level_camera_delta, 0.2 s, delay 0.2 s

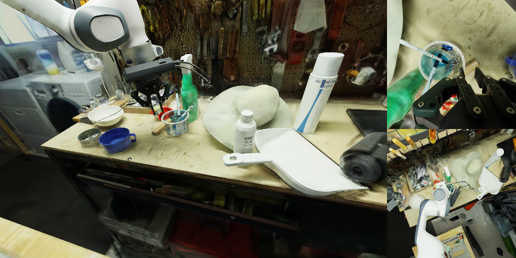R -150 256 522, 8 100 3, -93 8 -36, 26. Camera 365, -5 55 83, 100 8 0

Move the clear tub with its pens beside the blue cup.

R500501501499500501500
